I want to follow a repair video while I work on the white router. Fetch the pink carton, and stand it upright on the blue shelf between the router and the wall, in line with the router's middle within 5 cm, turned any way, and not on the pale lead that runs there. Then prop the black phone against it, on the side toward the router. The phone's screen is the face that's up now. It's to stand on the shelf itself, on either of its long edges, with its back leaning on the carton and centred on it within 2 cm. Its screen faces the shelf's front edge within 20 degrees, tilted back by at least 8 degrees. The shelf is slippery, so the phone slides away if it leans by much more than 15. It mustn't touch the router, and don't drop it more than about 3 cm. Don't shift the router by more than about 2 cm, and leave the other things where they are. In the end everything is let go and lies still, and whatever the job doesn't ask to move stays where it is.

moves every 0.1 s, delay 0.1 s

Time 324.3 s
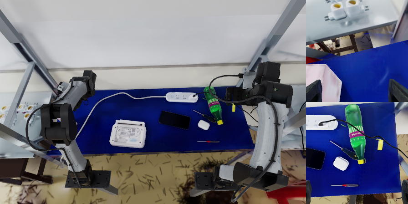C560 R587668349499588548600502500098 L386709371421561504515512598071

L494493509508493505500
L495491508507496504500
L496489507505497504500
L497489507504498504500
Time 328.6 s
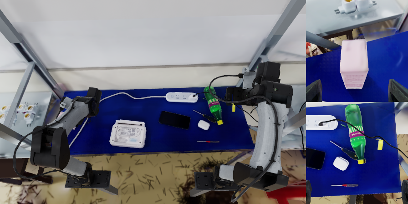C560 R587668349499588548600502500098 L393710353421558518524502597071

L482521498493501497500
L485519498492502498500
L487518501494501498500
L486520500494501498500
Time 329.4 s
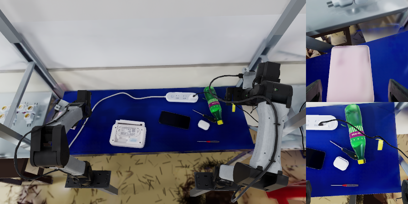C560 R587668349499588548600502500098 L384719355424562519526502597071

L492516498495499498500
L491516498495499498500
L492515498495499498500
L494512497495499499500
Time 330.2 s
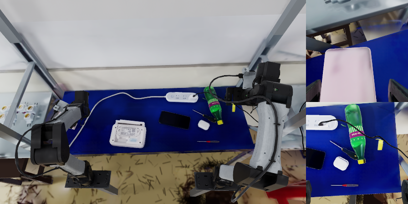C560 R587668349499588548600502500098 L382722356426564518527504596071

L497507498
L498504499
hold
hold
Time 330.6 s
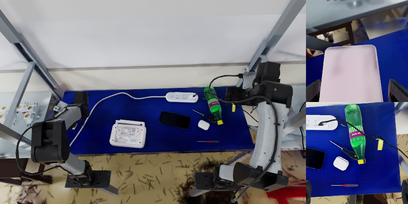C560 R587668349499588548600502500098 L381724355426565516526506596071

hold
L500500500500500500495
L500500500500500500495
L500500500500500500490
L500500500500500500490
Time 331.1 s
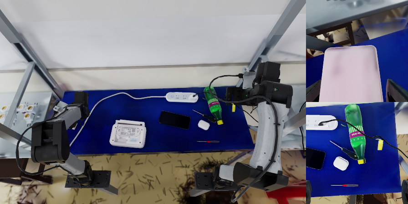C560 R587668349499588548600502500098 L381724355426565516526506596066

L500500500500500500490
L500500500500500500490
L500500500500500500490
L500500500500500500490
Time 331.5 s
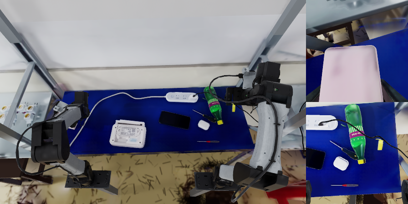C560 R587668349499588548600502500098 L381724355426565516526506596048

L500500500500500500490
L500500500500500500490
L500500500500500500490
L500500500500500500490
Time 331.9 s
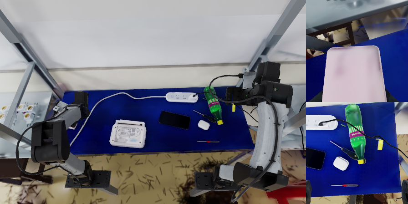C560 R587668349499588548600502500098 L381724355426565516526506596036

L500500500500500500490
L500500500500500500490
L500500500500500500495
L500500500500500500495
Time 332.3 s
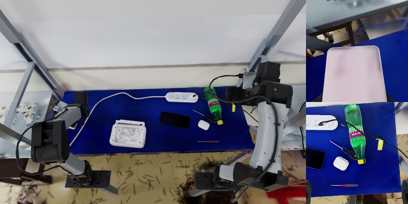C560 R587668349499588548600502500098 L381724355426565516526506596033

L500500500500500500495
L500500500500500500505
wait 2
L509480503500502500500
L517461507500504500500
L528458517503510500500
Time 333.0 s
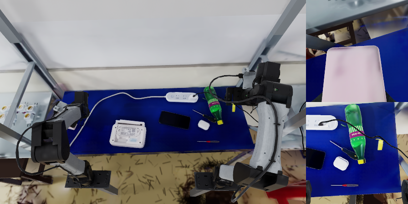C560 R587668349499588548600502500098 L382724353426566513527511596034

L536458532511515500500
L531463531512513501500
L531469527509515501500
L534472528508517502500
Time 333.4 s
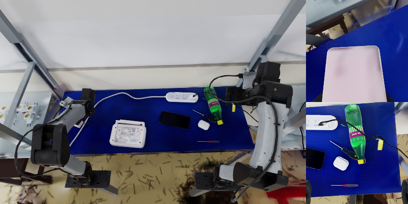C560 R587668349499588548600502500098 L392719358430568522540512591034

L529472526508515501500
L531472526508516501500
L534472528508518501500
L531471526509516501500
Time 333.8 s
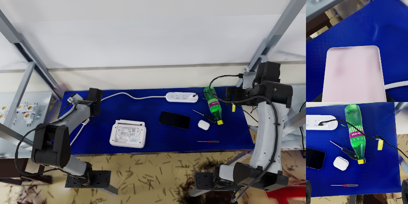C560 R587668349499588548600502500098 L401719363435569533555512583034

L534472525507517501500
L536472526508518500500
L532472525508516500500
L535473525507517500500
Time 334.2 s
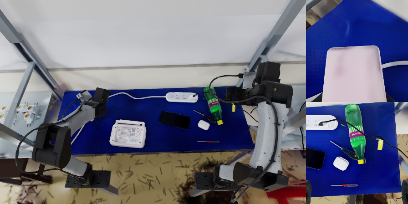C560 R587668349499588548600502500098 L411718368443569545569510572034

L539473526507519500500
L535473524507516500500
L537475523506518499500
L540476524506520499500
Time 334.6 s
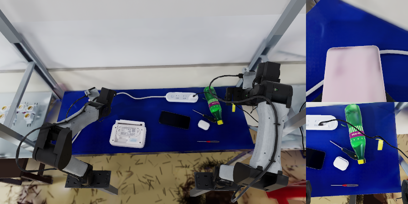C560 R587668349499588548600502500098 L420717373452569555580510559034

L535477522506517499500
L539479520505518500500
L543480522505520500500
L537479520506517499500
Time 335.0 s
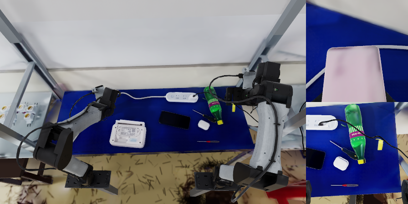C560 R587668349499588548600502500098 L429717376463569563590509544034

L540479520505518499500
L544479520505520498500
L539479519506517498500
L542480518506518498500
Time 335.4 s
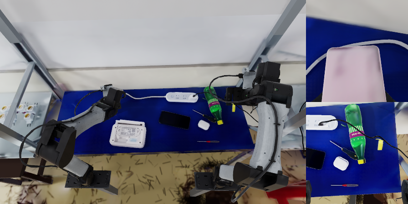C560 R587668349499588548600502500098 L439718380475569568596509527034

L544481518506518498500
L544482517505517498500
L540486515505514497500
L533487514506509497500
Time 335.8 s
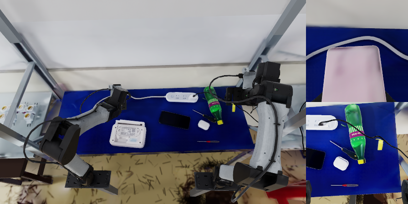C560 R587668349499588548600502500098 L447719382485570570599509513034

L529488513506507497500
L526488512506505497500
L524485512507504496500
L522484511506503496500
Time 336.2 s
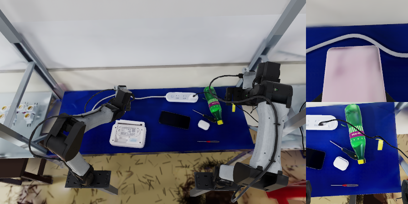C560 R587668349499588548600502500098 L454723383490570571599509505034

L520484510506503497500
L520485510506503497500
L521487510505503497500
L520489509504503497500
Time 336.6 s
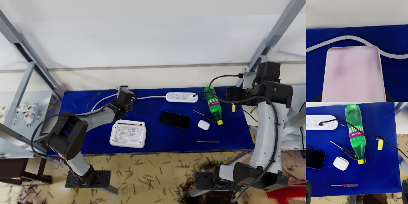C560 R587668349499588548600502500098 L456724383491569572600508504034

L518488508504503497500
L516488507504503497500
L515488507503502497500
L515489507503502497500
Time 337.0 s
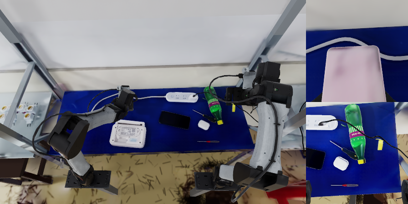C560 R587668349499588548600502500098 L457724384492568573600508504034

L514488507503502497500
L514488506503502497500
L512488505503502497500
L509489505503501497500
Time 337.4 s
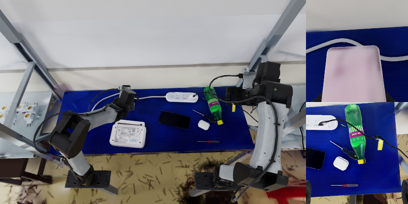C560 R587668349499588548600502500098 L459724385493568573600508502034

L504490505503500498500
L501492504
L500494502
L500495502
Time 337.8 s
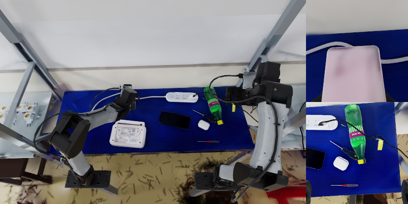C560 R587668349499588548600502500098 L461723385495567574600507501034

L499495502
L499496501
L499497501
L499497501
L499497500
L499497500
L499497500
L499497500
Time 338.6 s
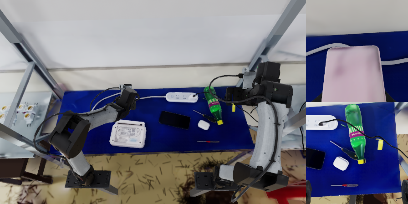C560 R587668349499588548600502500098 L461722386495566575600506501034

L499497500
L499498500
L500498500
L500498500
L500498500
L500501500
L500504500
L500507500
L498511498
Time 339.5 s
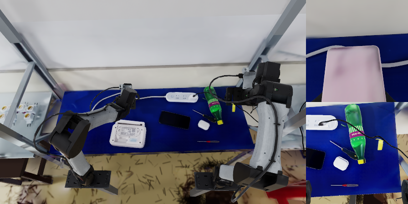C560 R587668349499588548600502500098 L461721386495565576600505502034

L498515496
L497519495497500502500
L496520494496500502500
L495521493495500502500
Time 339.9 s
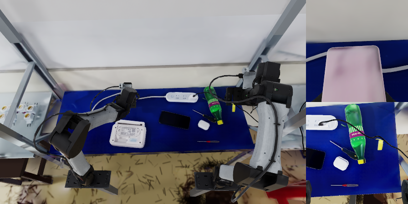C560 R587668349499588548600502500098 L462720388496563578600503502034

L495522492495500503500
L495522492495500503500
L495522492495500503500
L495522492495500503500
L495521492495500503500
L496518494495500502500
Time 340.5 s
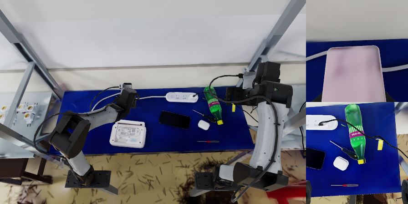C560 R587668349499588548600502500098 L462721387496563577600504502034

L498512496497500501500
L499506498
L499503499
L500503499
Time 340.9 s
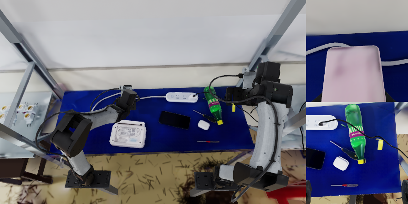C560 R587668349499588548600502500098 L461724386495565576600506502034

L499503499
L500503499
L499503499
L499503499
L500503499
L500503499
L500503498
L500503498
L500503498
L500503499499501500540
L500503498499501500540
L501501500499501500522
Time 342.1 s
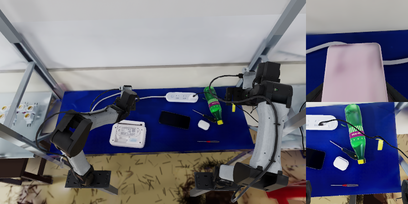C560 R587668349499588548600502500098 L461725386495565575600505502062

L502499501
L502498501
L501498502
L501498502
L501498502
L501497502
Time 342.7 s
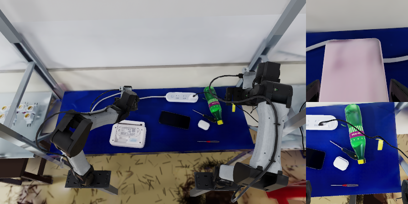C560 R587668349499588548600502500098 L461726385496566575600505501073

L501497502
L501496502
L502496502
L502496502
L501496502
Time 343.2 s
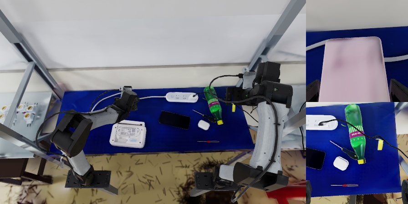C560 R587668349499588548600502500098 L461726385496566575600505501073

L500498502
hold
hold
R492508502499495499500 L501488490
R484516504498490499500 L501477480
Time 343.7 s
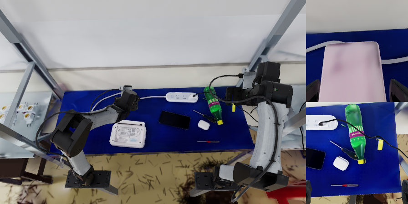C560 R587668349499588548600502500098 L461725386496566575600505501073

R479521504498486498500 L501465475
R477521503498484497500 L505453474505500497495
R476520503499483497500 L503455473504500497495
R476519503499483497500 L502459473503500497494
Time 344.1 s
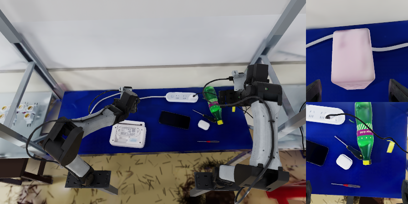C560 R581675351494590544599500513098 L462718377496569572600507498070

R476520502498482498500 L504457475503502495490
R476520502498482498500 L507454476503504493490
R476521503499482498500 L509453477503506492490
R472525505498480498500 L509466484503505493490
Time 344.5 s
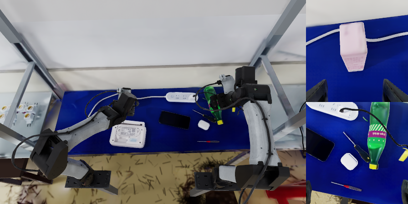C560 R574682353489591541595498530098 L462707368500570571600507494057

R468529505497478498500 L507480492503503494490
R475523504497482499500 L504491496501501496494
R475526504496482498500 L503495497
R472528505496480498500 L502494497
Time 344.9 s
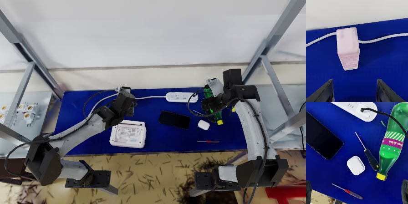C560 R566688354484592537589497546098 L464702366504569572600503491046

R476525503496483499500 L502493498502500497500
R475527503496482498500 L502493498
R472528504497480498500 L501495498
R476524503496483499500 L501498499
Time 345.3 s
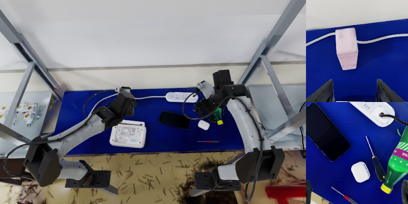C560 R559696357481593531578496562098 L464701365506569572600501491045

R476528502495482499500
R473529504496480498500
R475525502496483499500
R474527501496482499500
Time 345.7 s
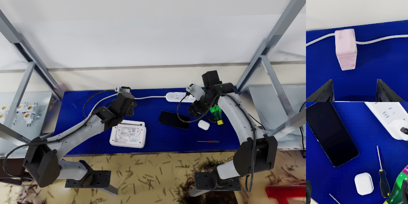C560 R551704359478595524566496575098 L464700365506568573600501491045

R472528503496480499500
R476525501496483499500
R477526500496483499500 L499502500
R477521503498483499500 L498502500
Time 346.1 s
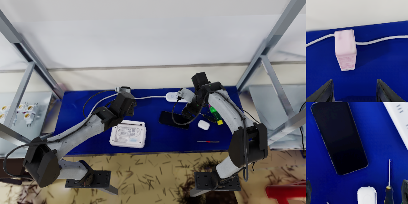C560 R544712360477596516552498585098 L465700365507568573600500491045

R476522502497483499500 L498502500
R482516502498487500500 L498502499
R484509505500489501500 L498502499
R484506506500490501500 L498502500
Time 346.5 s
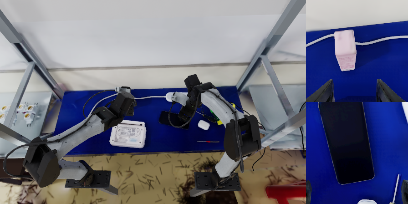C560 R539719360478597509540500592098 L465700365507568573600500491045

R483507506500490501500 L498502500
R484506506500491502500 L499502499
R485504506501492502500 L499502499
R485503506501493502500 L499502500
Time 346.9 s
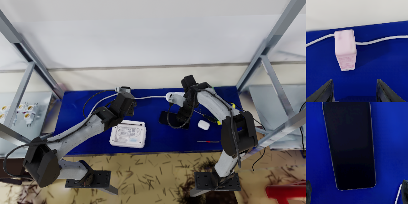C560 R537722361478597506533502594098 L465700365507568573600500491045

R485503506501493502500 L499501500
R486503506500493502500
R488501506501494502500
R490500505501495502500
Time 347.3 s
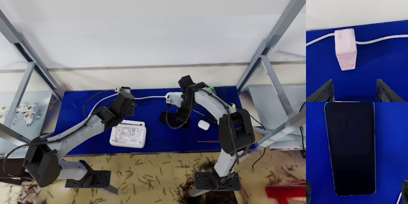C560 R535724361478598505528502596098 L465700365507568573600500491045

R491498505501497502500
R492498505501497502500
R492498505501498502500
R492498504501498502500
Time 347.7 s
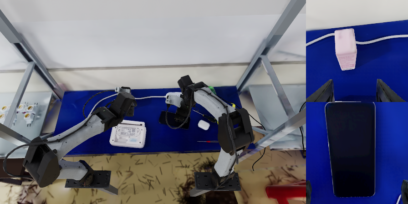C560 R534724362478598504526502596098 L465700365507568573600500491045

R493498503
R496499502
R498499501
hold
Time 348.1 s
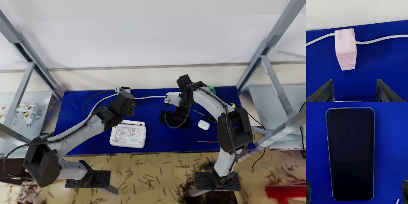C560 R532724362477597504525502597098 L465700365506568573600500491045

hold
hold
R497510499498500494500
R494520498496499487500
R493530496494500481500
